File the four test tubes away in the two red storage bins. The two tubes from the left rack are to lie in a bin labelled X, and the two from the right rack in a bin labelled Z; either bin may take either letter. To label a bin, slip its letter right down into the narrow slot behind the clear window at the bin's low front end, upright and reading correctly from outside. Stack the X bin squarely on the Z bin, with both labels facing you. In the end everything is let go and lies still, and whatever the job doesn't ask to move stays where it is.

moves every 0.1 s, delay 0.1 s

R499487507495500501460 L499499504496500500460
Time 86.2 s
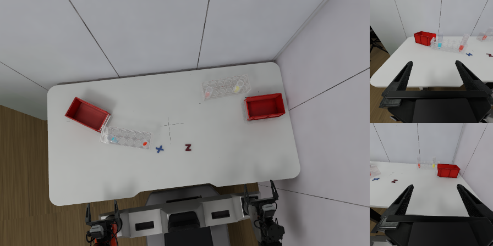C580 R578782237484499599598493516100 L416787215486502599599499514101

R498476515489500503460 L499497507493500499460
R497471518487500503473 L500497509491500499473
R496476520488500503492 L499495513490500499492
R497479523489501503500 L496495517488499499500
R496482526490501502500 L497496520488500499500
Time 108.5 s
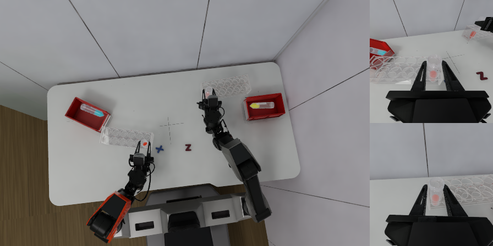C580 R528792339492520598600500508029 L458791279508520598600500491030

R500500500500500500484 L500500500500500500484
R500500500500500500492 L500500500500500500492
R500500500500500500492 L500500500500500500492
R500483500500500500492 L500483500500500500492
R500467500 L500466500
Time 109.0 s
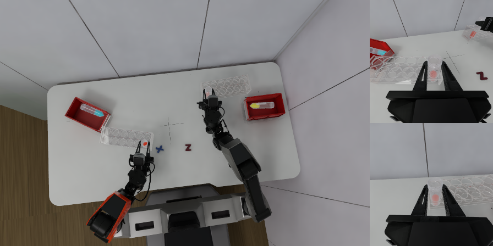C580 R528792339492521597600500508029 L458791279508521597600501491030

R500453501 L500452500
R499447501503500501490 L500444501504500498490
R502450500501501501490 L497449502502499498490
R504454500500502502490 L494452503500498498490
R515467497498507506490 L484465509497496497490
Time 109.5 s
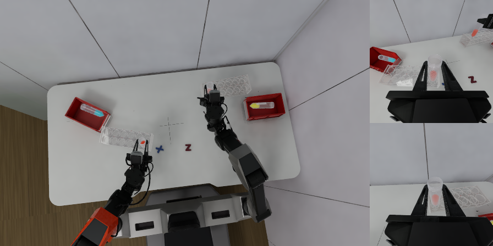C580 R528772339492523597600499508029 L457772279507524597600502492030

R525482493495512508490 L476477513495494496490
R531494492493514508490 L469487515494492496490
R531496492493513508490 L469490516493492495490
R532496492493513508490 L468492516493491495490
R532496491493514508490 L468493516493491496490
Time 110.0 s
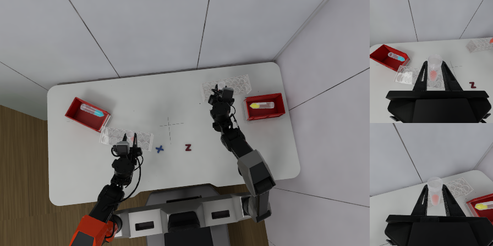C580 R542769335509536593598512485029 L444765285498535593600494504030

R531497491493514508490 L468497515492491496490
R531498492493514508490 L468497516492491495490
R531499492493514507490 L469498515492491494490
R532499492493513507490 L468499515492491494490
R531500492494513508490 L468502515492491495490
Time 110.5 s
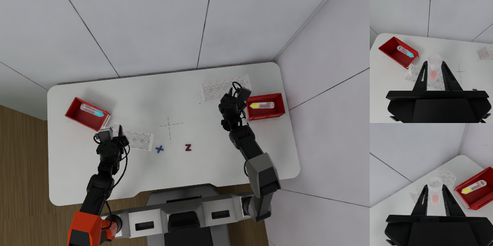C580 R557770331525551582590520460029 L429765292489550586597487519030

R531500492494514508490 L468503515492490495490
R530502491493514508490 L469505514492490494490
R530503492493513508490 L469505514492491494490
R530507492492513507490 L468506513492490494490
R530507492492514507490 L468507513492490493490
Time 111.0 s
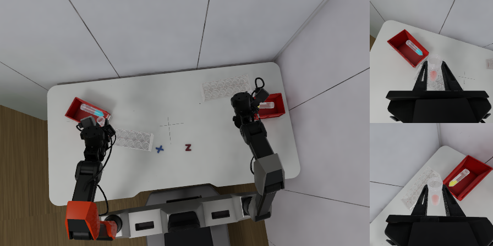C580 R571772327534564569576525440029 L416768297483562576592483535030

R529508492492514508490 L469509513492490493490
R530508493493514508490 L469510513493490494490
R530509492493514508490 L470512512493490494490
R529510492492514508490 L470513511493490493490
R527509493492513507490 L473512510493491494490
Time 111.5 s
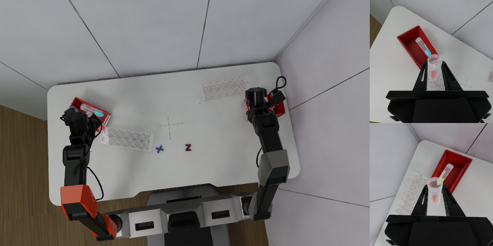C580 R585776322538578550556524421029 L402773302479575563582479552030

R523508495494512506490 L476511509494492495490
R518507496496510505490 L482508508496494495490
R511504498498505503490 L489504505499497497490
R508503498498504502490 L491503504499497498490
R508504497497505503490 L492504503498497498490
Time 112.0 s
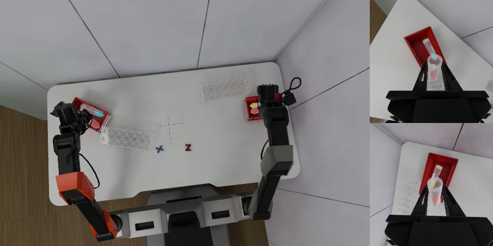C580 R594780319538585536541519411029 L393779305479582554575478563030

R509504498498505503490 L491503503499497498490
R508504499498505502490 L492505503498497498490
R507503499498504502490 L493503502499497498490
R506503500499504502490 L493502503499497498490
R507504499499504502490 L492503502499497498490
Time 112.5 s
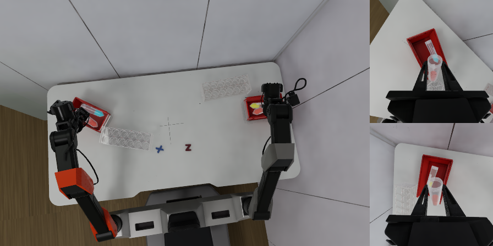C580 R597781318537588530535517408029 L390780306479584551571477566030

R505503499499503502490 L494503503
R503501500 L497502501
hold
hold
L500498500
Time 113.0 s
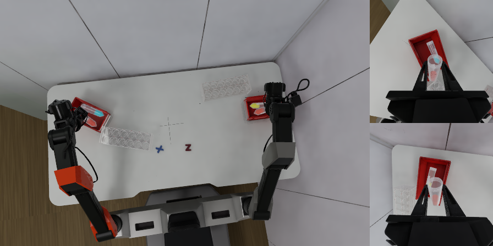C580 R599782318536589528532516407029 L388782307479584550570477568030

hold
R502512502499501500490 L498511504499500500490
R503522505498501500490 L496522508498500499490
R505530504496501500490 L495529508496500499490
R505530505496500500490 L495534508495500499490
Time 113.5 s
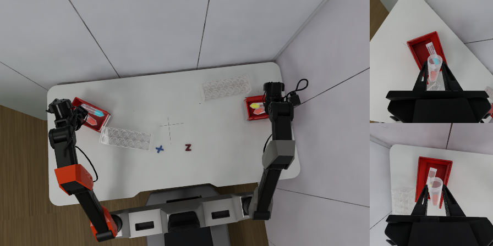C580 R599787319536589527531516406029 L387785309480584550570477568030

R504519502 L497521505
R503517502 L498517505
R503516503499500500490 L498516505499500500490
R503517502498500501490 L498518505
R502510501 L498513502498500500490
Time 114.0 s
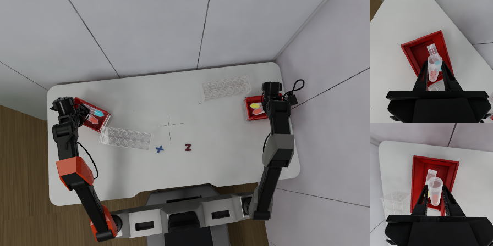C580 R601796321536590524530513406029 L386795313480586547569478569030

R502510501 L498512501
R501509502498499500490 L498510502498500500490
R502509501 L498509503
R502509502 L498509503
R502508501 L499508502
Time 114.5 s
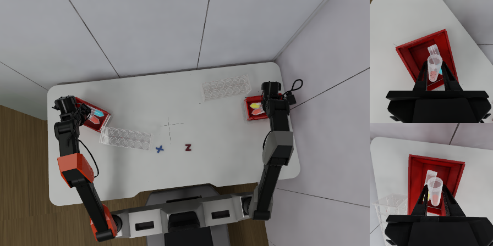C580 R602801322535591522530511405029 L385800314481587545569479569030

R501508501 L498507502499500500490
R501508501 L499508501
R501505500 L499506501
R501502500 L499502500
R501502500
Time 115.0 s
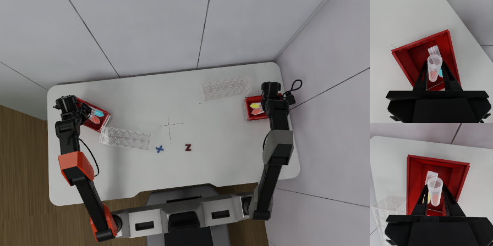C580 R602803323535591522530511405029 L385803315481588544569480570030

R501502500
R500502499
R501502499
R501502500
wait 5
R500501500499500500514 L501500500500501500514
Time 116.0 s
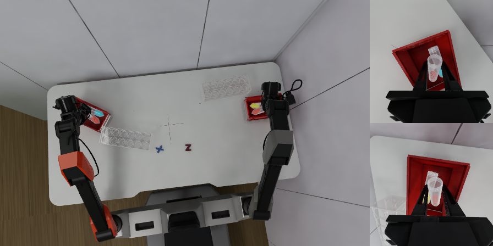C580 R602803323535591522531511406029 L385803315481588544569480570030

R500501499499501500509 L501500501500501500509
R499500500500500500505 L500500501500500500505
R499495501
R499494501
R499496500
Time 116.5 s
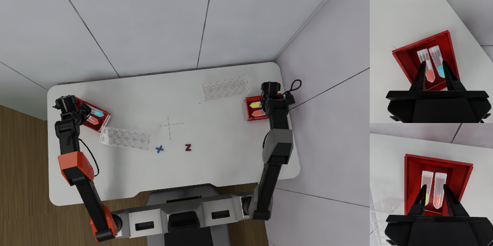C580 R602805323535591521531510405038 L385803315481588544569480569038

R494485497 L504484491
R488470494 L507467483
R485460494501501499500 L510458481501498504500
R482459494502501498500 L510458484503495507500
R482475493502503492500 L514476487504492510500
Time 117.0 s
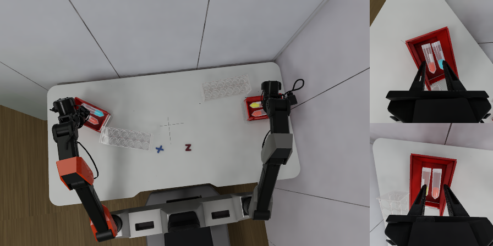C580 R599793319536591520529509405038 L386793309477587543568483572038

R483490492501506488500 L513492488503490513500
R481500488500506487500 L515502485502490514500
R482503487500505486500 L515505485502489514500
R484508486500505486500 L515508483501490514500
R485509488500504488500 L513506485502492512500
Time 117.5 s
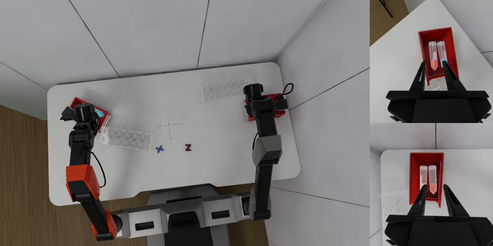C580 R592789314560578517518507402038 L391790302445574539553495585038

R489509491499502491500 L511506488501494508500
R492508494500501493500 L507505491501495506500
R494508495501502495500 L506504493501496505500
R494508495500501496500 L505503493501497505500
R495506496500501496500 L505502494501497505500
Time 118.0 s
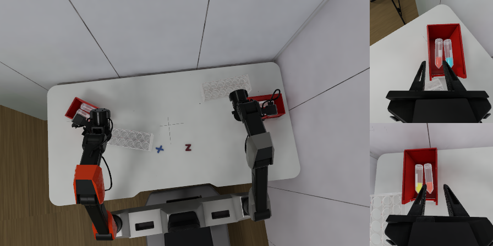C580 R589793311569571515515506401038 L393793298434567534546499589038

R495506496501501496500 L505502494501497504500
R495506496501501495500 L505503494501497504500
R495506496500501496500 L504503495501498503500
R496504498 L503502497
R498503499 L502499499
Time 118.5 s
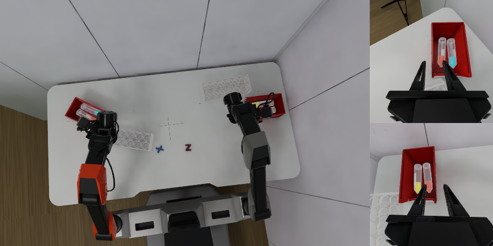C580 R587794309573566515513508401038 L395794295428562532541501591038

L501498500
L501498500
L501498500
hold
hold
hold
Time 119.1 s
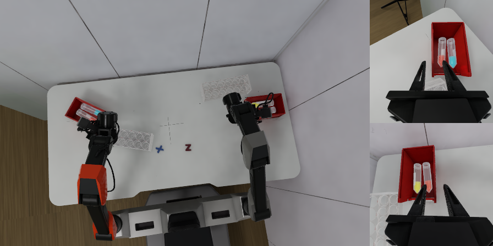C580 R587795309574566515513508401038 L395794295428562532541501591038

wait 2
R507507501498500500505
R512512501497500500505
R513513501497500500500
R513511500497501501500
R510508501
R508506501498500500500
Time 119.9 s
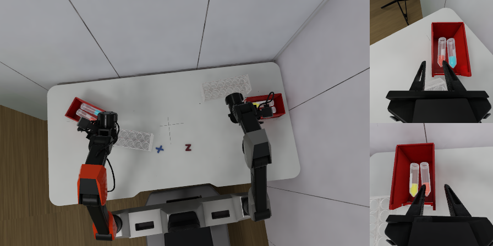C580 R590799309574566513514503401042 L395794295428562532541501591038

R507506500
R507506501
R508506500498501501500
R508505501
R505503501
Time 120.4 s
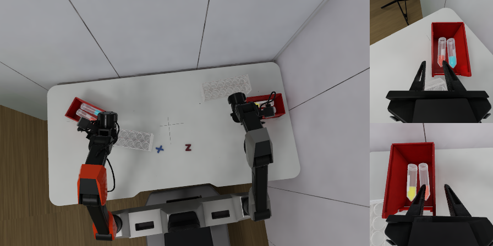C580 R594802309574566510514500401042 L395794295428562532541501591038

R502501501
hold
hold
R501500500500500500460
R501500500500500500460
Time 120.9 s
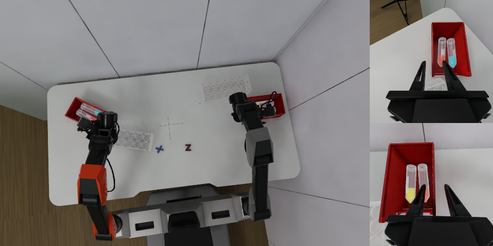C580 R594803309574567510513500401035 L395794295428562532541501591038

R501500500500500500472
R501500501500500500492
R501500500500500500495
R501500500500500500495
R501500500500500500495
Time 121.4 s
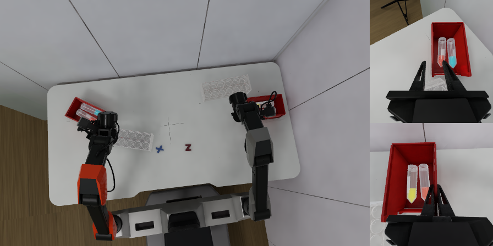C580 R594803310574567510513500401005 L395794295428562532541501591038

R498485499500499500495
R496470498500498500495
R486464496501493500495
R478465496503489500495
R471470493503486500495
R470475493503486500495
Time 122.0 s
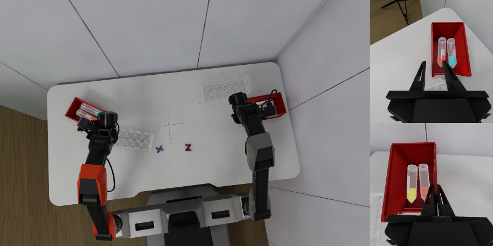C580 R590792307572567515523498403005 L395794295428562532541501591038

R471478494502487500495
R470478496502487500495
R469480498502486500495
R468480499502486500495
R467482502503486501495
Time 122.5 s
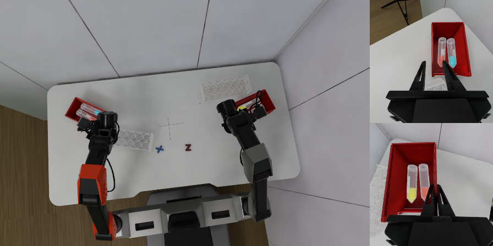C580 R575783304566567532546497412005 L395794295428562532541501591038

R466483503503485501495
R465484505503485501495
R465484506503486501495
R465487507503486501495
R464490508503486501495
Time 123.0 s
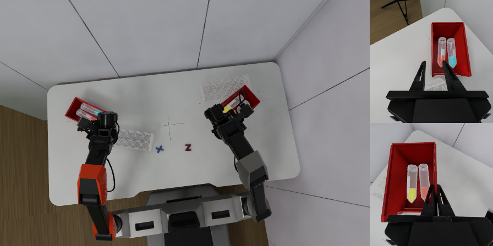C580 R560777306556568548567497426005 L395794295428562532541501591038

R464492509502486501495
R464493510502486501495
R464494511503486502495
R464496510503486502495
R464497510503487501495
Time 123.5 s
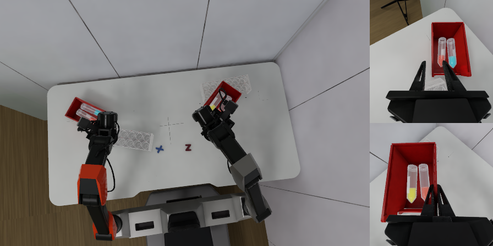C580 R545776310544568559582497442005 L395794295428562532541501591038

R464498510502487501495
R463501511502486502495
R464501511503487502495
R465502510503487502495
R465504509502487502495
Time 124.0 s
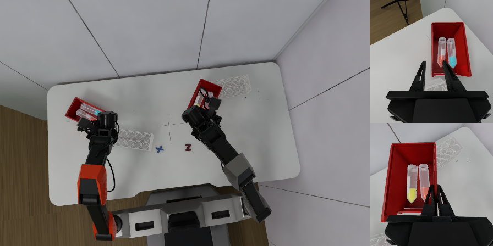C580 R529778314528568567593498463005 L395794295428562532541501591038

R466505509502487502495
R466506509502487501495
R466507508502488501495
R465508507502488502495
R465509506502487502495
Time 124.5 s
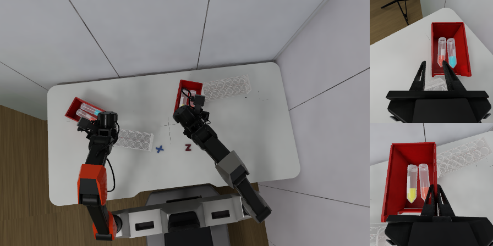C580 R514783318513569572599498485005 L395794295428562532541501591038

R466509506502488502495
R468511504502488502495
R467512504502488502495
R468513501502488502495
R469514501502488502495
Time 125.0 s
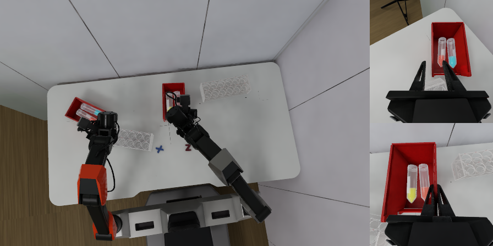C580 R500791321496568573600499506005 L395794295428562532541501591038

R480507500501493501495
R484507500501495501495
R483506500502495502495
R482508499502494502495
R487506498501496501495
